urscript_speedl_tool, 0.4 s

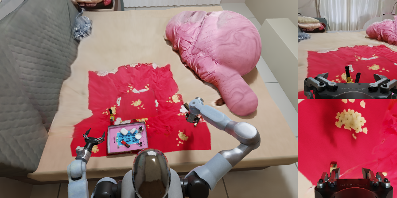R 330 1240 633, 8 99 15, -88 0 47, 50. L -352 1116 506, 18 28 94, 98 0 -19, 103. Camera 1322, 0 83 56, 100 0 0

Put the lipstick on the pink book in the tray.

speedl(in_tool([-0.095, -0.104, 0.029, 0.02, 0.01, 0.07]), a=5) # right
rq_move(134) # right
speedl(in_tool([0.000, 0.000, 0.000, 0.00, 0.00, 0.00]), a=5) # left
rq_move(0) # left
